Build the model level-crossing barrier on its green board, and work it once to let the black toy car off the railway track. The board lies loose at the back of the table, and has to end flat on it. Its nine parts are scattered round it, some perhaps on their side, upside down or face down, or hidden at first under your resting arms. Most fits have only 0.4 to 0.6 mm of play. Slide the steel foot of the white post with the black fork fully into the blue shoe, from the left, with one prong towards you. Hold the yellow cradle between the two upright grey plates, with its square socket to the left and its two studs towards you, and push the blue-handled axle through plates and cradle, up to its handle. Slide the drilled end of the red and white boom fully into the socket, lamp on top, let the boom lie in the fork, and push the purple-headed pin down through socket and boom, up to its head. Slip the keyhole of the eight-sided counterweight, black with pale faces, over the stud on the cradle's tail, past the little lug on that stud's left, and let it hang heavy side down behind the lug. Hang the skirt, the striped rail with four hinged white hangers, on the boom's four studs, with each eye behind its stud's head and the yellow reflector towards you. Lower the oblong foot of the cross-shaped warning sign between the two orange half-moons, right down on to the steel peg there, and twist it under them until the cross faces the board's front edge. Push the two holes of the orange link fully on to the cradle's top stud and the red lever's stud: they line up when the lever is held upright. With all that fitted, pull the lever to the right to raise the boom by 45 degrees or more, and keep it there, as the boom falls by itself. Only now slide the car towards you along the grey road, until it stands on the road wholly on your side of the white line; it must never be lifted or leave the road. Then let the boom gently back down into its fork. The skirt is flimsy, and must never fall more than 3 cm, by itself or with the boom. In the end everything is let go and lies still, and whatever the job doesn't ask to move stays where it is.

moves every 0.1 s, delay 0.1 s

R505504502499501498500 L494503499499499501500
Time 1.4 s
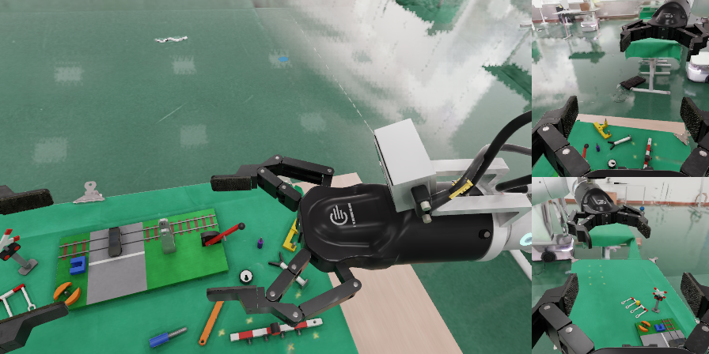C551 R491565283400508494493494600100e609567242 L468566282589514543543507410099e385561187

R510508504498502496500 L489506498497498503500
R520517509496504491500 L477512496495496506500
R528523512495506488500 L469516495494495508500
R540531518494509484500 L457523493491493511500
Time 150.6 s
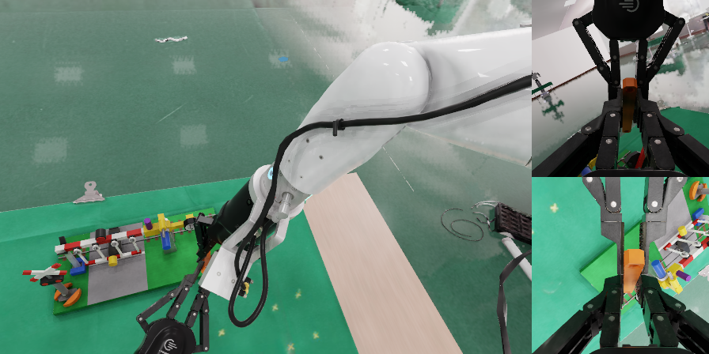C551 R486636310459591504413459526013e570521277 L489628304536485592587542473013e434600188

hold
hold
hold
hold
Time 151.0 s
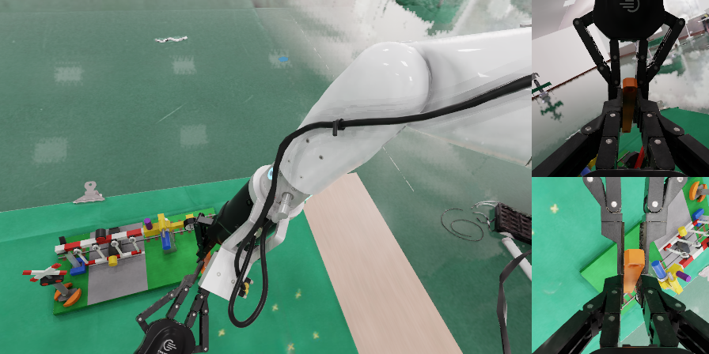C551 R486636310459591504413459526013e570521277 L489628304536485592587542473013e433600188

R500500500500500500514
R500500500500500500514
R500500500500500500513
L498502501
L498502501
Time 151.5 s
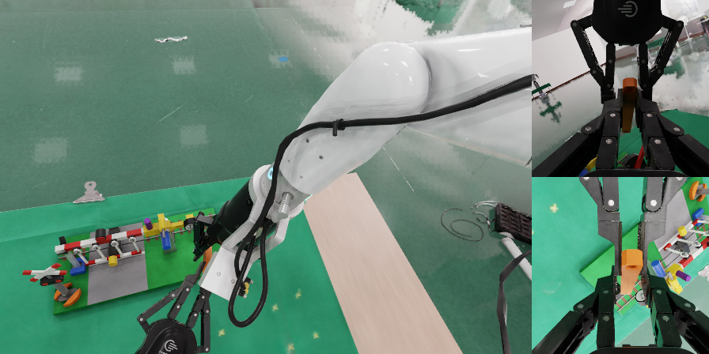C551 R486636310459591504413459526026e570521277 L490627304537484592587542472013e433600188

L498502501
L498501501
hold
R501497500
R503494500
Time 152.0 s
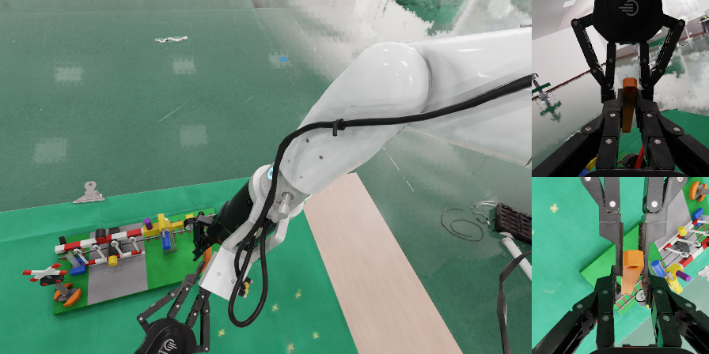C551 R486636310459591504413459526027e570521277 L489628304537485592587541472013e433600188

R505488500
R507484500
R507482500
R507483501
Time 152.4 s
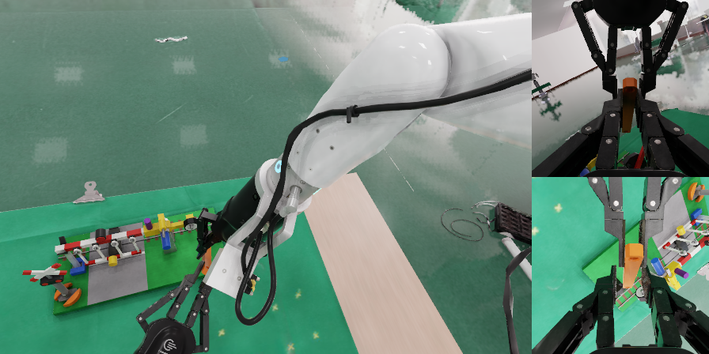C551 R489632309459591504412459526027e572519276 L489628304537485592587541472013e433600188

R505486501
R504490500
R502495500
R501497500
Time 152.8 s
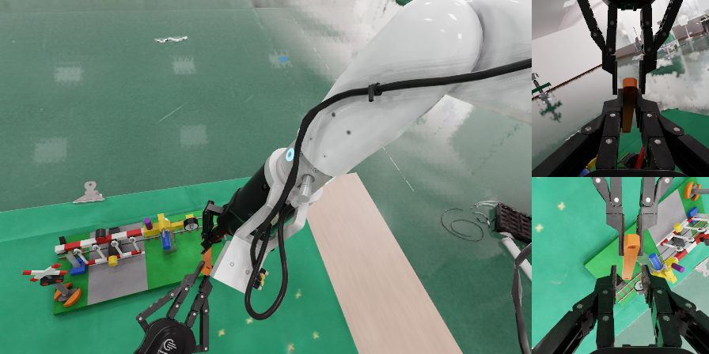C551 R491628309459591504413459526027e574516275 L489628304537485592587541472013e433600188

hold
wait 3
R500502502498505503508 L498504502497499496490
R501505504496510506508 L495508504494498492490
R505512509491520511506 L491516508488497483490
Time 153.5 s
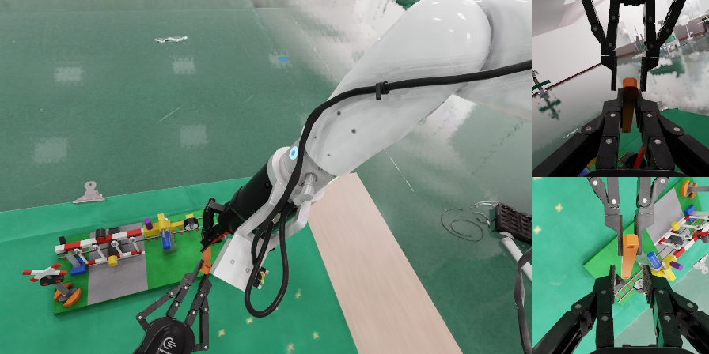C551 R490627309457590504414458528029e575516275 L489628305536485592588540472013e433600188

R507516513487527515500 L487522511483496476490
R511521516483534518500 L482528515478494469490
R511522517480537519500 L479532517475493464490
R513524517479538520500 L478534518475491461490
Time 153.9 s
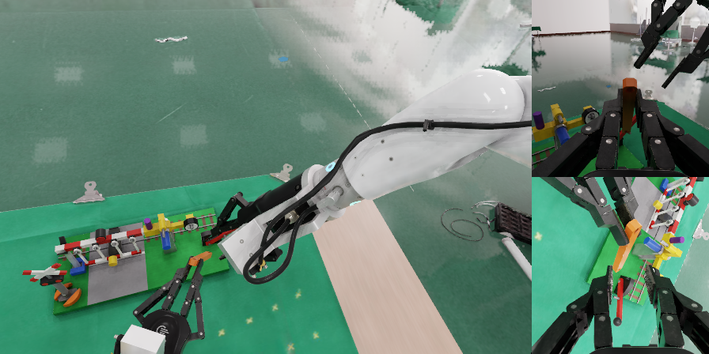C551 R492632314442581508439451562034e588527272 L484635310527496596596503473013e431600186

R513523517479538520500 L478533518476489461490
R514525516478538519500 L480529519478489460490
R514524516477538519500 L481527520479488460490
R514524515476538520500 L483520519483490466490
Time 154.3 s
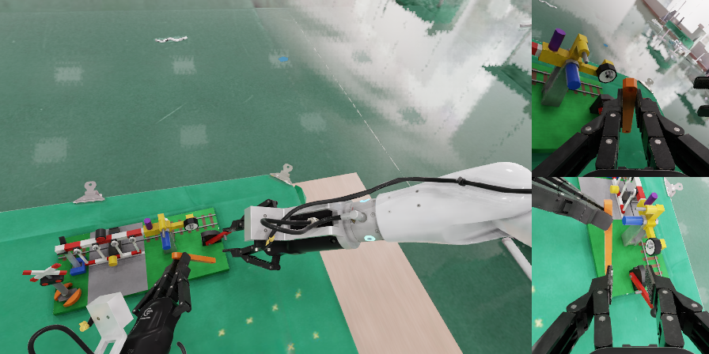C551 R496641322427565523502469595034e600546262 L474650318516519597578438499013e426598187

R514525513475537520500 L489513517486491470490
R514526513475536521500 L491508515492495483490
R513525512475535522500e504542470 L496503514496498492490
R513527511474535523500 L497503510
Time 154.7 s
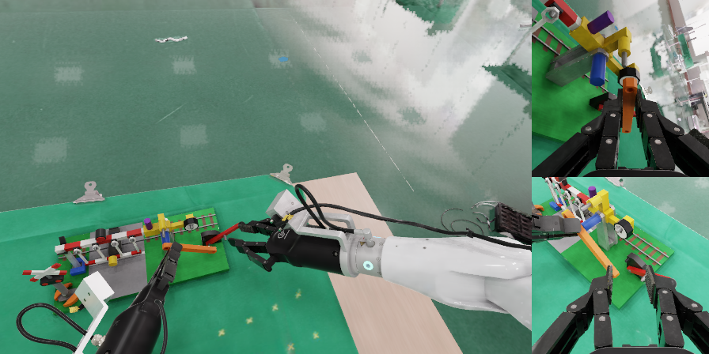C551 R501648330426553542554509584034e604561251 L470655325515530594552417518013e423596191

R511526510474534523500 L497501507
R509525511474533525500 L499501503
R508524511476533526500
R506523510478530525500
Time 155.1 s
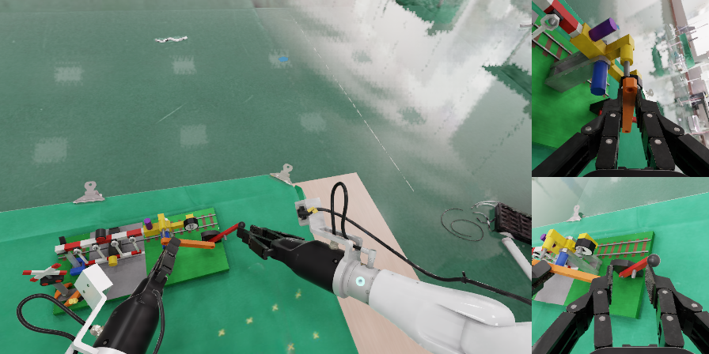C551 R505655335432546557573550547034e603575241 L469655327515530594552416519013e423596193

R503521507480527524500
R502515506486519517500
R500512502491512512500
R500507501495506506500
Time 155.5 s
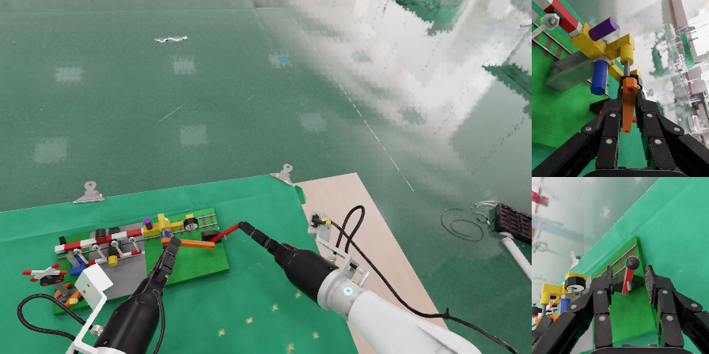C551 R507661340442542569561579503034e595588230 L469655327515530594552416519013e423596193

R499503499498502502500 Le499498505
Le499498505
R500502499
R500503498 L498501500
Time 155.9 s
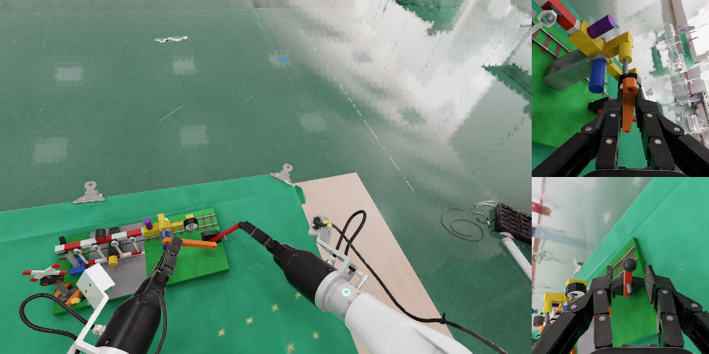C551 R507662341443542570558582498034e594590229 L469655327515530594551416519013e423595194

R500502498
hold
hold
hold
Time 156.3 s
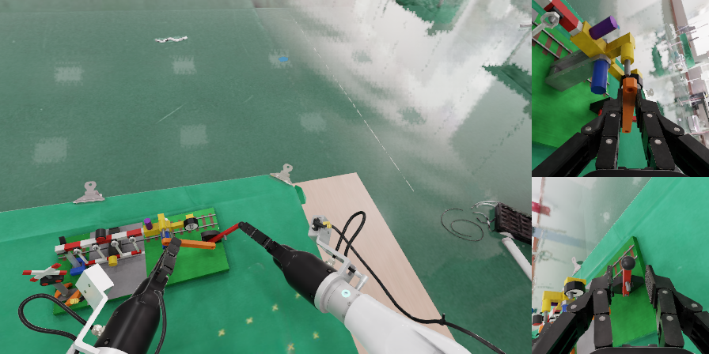C551 R507663340443542570558581498034e594590229 L469655327515530594552416519013e422595194

hold
R499502502
R497503504
R493503507
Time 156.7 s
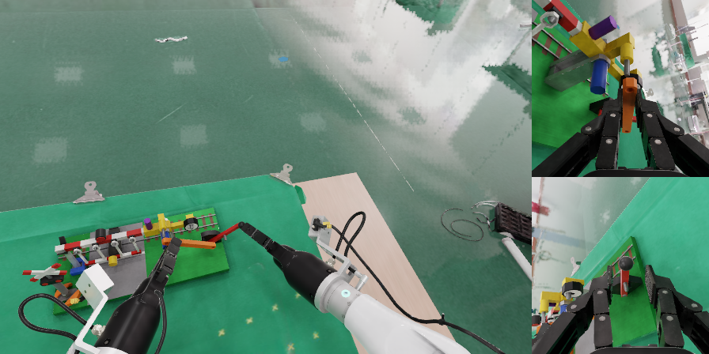C551 R507663340443543570558581498034e593590229 L469655327515530594551416519013e422595194

R490503509
R490503509
R490503509
R490502509
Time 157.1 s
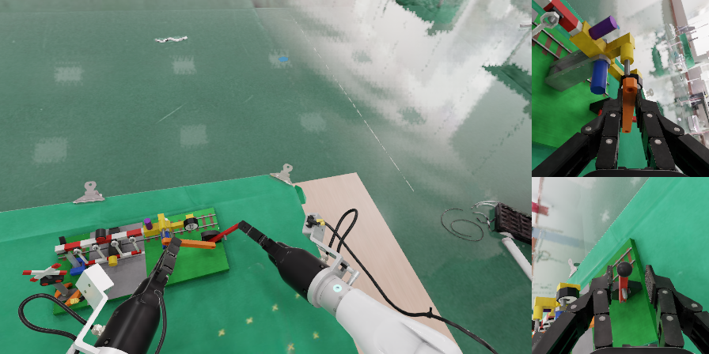C551 R504666343443543570559581498034e589591232 L469655327515530594551416519013e422595194

R491502508
R492501506500500502500
R494501505
R496500503
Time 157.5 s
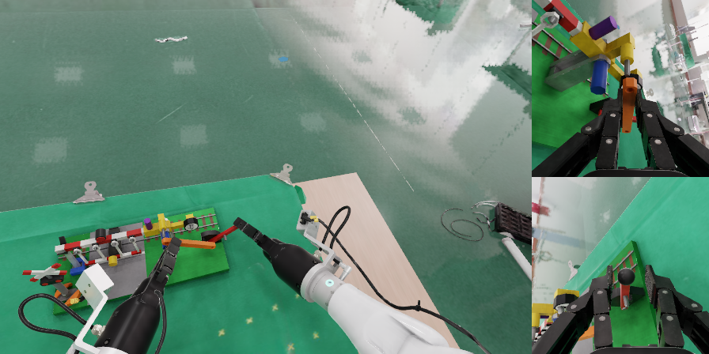C551 R502667346443543570558582498034e586591235 L469655327515530594551416519013e422595194

R497498502
R498498501
hold
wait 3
R500500500500500500477
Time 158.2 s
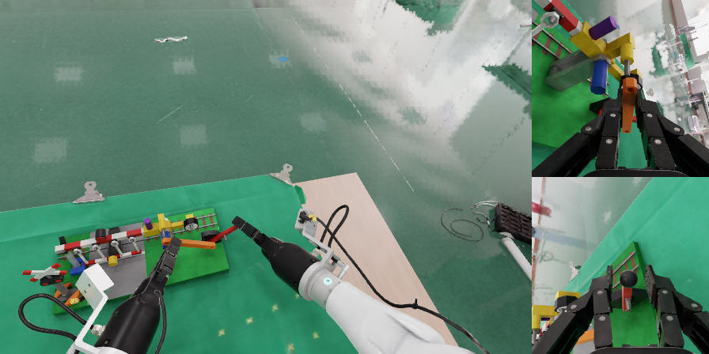C551 R501667347442542570557582498034e585591236 L469655327515530594551416519013e422595194

R500500500500500500477
R500500500500500500484
R500501500500500500494
R500501500500500500494
